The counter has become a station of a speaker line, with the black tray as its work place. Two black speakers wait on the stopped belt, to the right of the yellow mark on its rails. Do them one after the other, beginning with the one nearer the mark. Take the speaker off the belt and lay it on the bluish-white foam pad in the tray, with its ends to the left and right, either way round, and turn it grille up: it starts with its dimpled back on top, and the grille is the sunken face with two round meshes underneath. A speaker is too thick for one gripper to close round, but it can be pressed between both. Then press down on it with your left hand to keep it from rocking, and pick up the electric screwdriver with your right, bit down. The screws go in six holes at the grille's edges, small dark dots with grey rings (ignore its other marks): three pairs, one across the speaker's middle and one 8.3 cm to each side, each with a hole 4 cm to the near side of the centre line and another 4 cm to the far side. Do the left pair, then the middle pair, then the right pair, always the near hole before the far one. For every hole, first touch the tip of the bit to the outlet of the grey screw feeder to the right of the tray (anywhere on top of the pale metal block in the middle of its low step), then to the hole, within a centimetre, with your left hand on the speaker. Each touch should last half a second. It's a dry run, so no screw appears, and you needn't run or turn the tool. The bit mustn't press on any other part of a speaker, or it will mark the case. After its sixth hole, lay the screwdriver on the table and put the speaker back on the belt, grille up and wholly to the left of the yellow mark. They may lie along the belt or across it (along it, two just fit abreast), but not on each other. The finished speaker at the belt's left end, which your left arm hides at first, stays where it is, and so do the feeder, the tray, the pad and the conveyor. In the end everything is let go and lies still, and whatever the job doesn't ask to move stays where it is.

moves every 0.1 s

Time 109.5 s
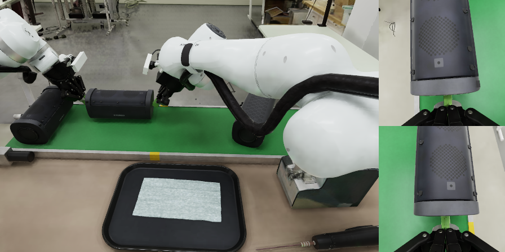C538 R468628442444581519504480598000e560558327 L409628444549587506498508400000e390536325

R493502497 L510504501
R497502498 L505504502
R501501498 L501502502
R506501497 L497501502
R510501498 L493501502
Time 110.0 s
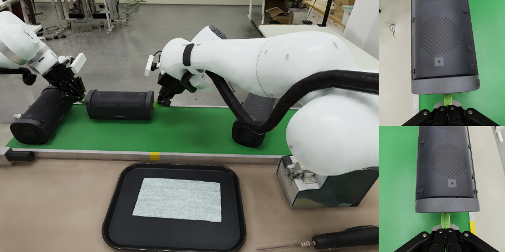C538 R468629442443580519504480598000e560556327 L408629444551586506498508400000e389537325

R509487499 L492488502
R505473499 L496474501
R503459498 L498458500
R505456499 L497455499
R503476500 L497475501
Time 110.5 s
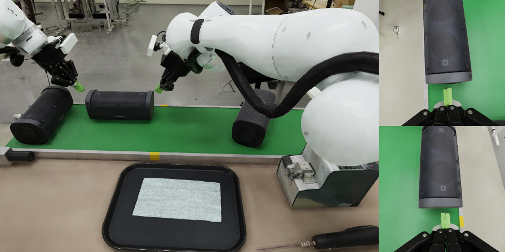C538 R472611442442579519504480598000e563549324 L405612444551586506498509400000e388534322

R501496499 L499496501
R500509500 L501508502
R499504501 L501504503
hold
hold
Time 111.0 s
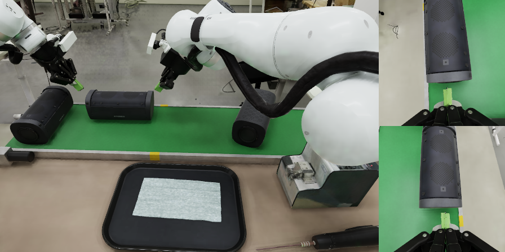C538 R472611442443580519503480598000e564549324 L405612444551586506498508400000e388534322

R501502500
hold
hold
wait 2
R511499498502499498500 L515498499499497498500
R522498495504499496500 L530497498498495496500
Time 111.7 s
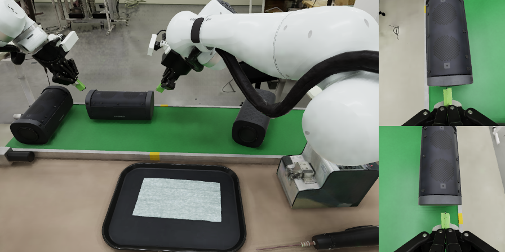C538 R474612442445581520502478597000e564548323 L409612444553585506500507400000e389534322

R527496492504499496500 L536497496498496496500
R526496491503499496500 L533497496498496496500
R526499492503499496500 L532498496497495495500
R525500493504499496500 L532498496497495496500
R525499492504499496500 L533499496498495496500
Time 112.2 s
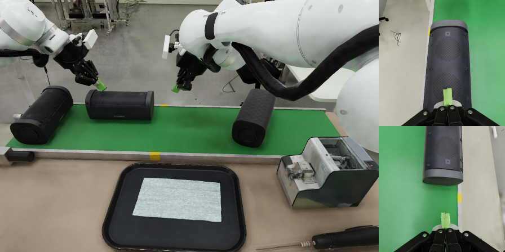C538 R488610438450583525499471596000e569537316 L427611443559581507509502400000e393532321

R525499492504499496500 L533497496498495496500
R525499493503499496500 L533499496498496496500
R525499492504498496500 L533499496497496496500
R526499492504498496500 L533499496497495495500
R526500492504499496500 L532499496498495495500
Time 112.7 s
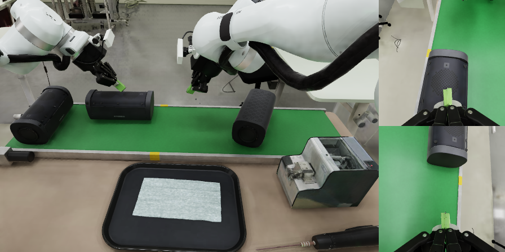C538 R499610436455585529495465594000e573530311 L443610441564576508516497401000e396531319

R526499491503499496500 L533499496498495496500
R525499491504499496500 L533499496497495496500
R525500492504499496500 L532498497497495496500
R525501492504499496500 L533499497498495496500
R525500492503499496500 L534500496498495495500
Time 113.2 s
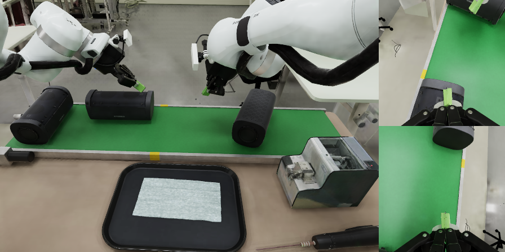C538 R514610432462586534490459591000e578523304 L462610440570571511525491404000e401531318

R525500493503499496500 L533500496498496495500
R525500492504498496500 L532500496497496496500
R525500492504498496500 L532500497497495496500
R525501491504499496500 L534500498498495496500
R525500492504499496500 L533501498498495495500
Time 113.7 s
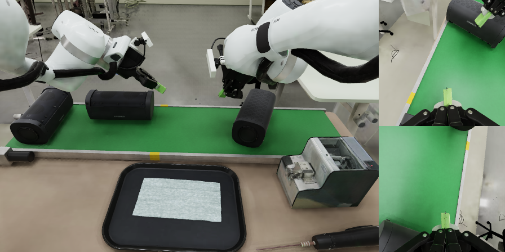C538 R527610430468586539485454588000e584519299 L479610439574566514532484406000e405531319

R525501492504499496500 L533501497497496495500
R525501492503499496500 L532501497498496496500
R525501492503499496500 L534501498498495496500
R525501492504499496500 L534500498497495495500
R525502492504499496500 L532501498497496495500
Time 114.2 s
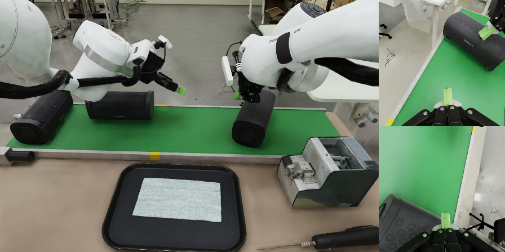C538 R539610427473586544481450585000e588516294 L495610437578560517537477410000e409533319

R525501492504498496500 L532501499498496496500
R526501492504498495500 L535500498498495496500
R526502493503499496500 L534501498498495496500
R525502492503499496500 L533501499498495495500
R525501493504499496500 L533501499497495495500
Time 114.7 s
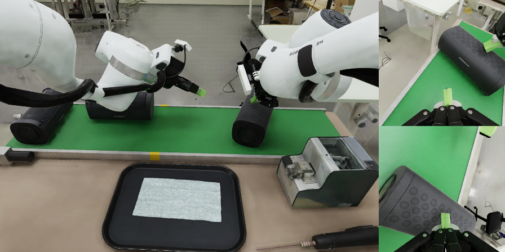C538 R553611424479584550475446581000e594514289 L514611436581554521542469415000e415537322

R525502492504499496500 L533501498498496495500
R525503491504499496500 L534501498498496496500
R524502493504499496500 L532501499497495495500
R524502493503499496500 L531501499498495496500
R514501495 L520501500499497497500
